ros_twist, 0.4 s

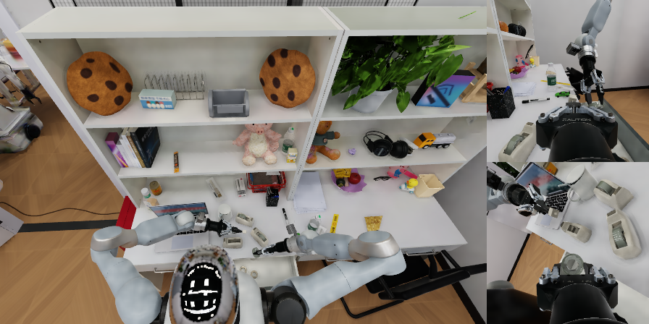R 297 -173 99, 6 79 -61, 42 -58 -70, 49. L 387 -90 160, -12 -96 -26, -99 12 0, 3. Camera -108 -64 1288, 65 -4 -75, -4 -100 2

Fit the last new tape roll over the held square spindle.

right_twist: {linear: {x: 0.103, y: 0.012, z: 0.092}, angular: {x: 0.56, y: 0.19, z: -0.37}}
right_gripper: {position: 0.007}
left_twist: {linear: {x: 0.000, y: 0.000, z: 0.000}, angular: {x: 0.00, y: 0.00, z: 0.00}}
left_gripper: {position: 0.000}
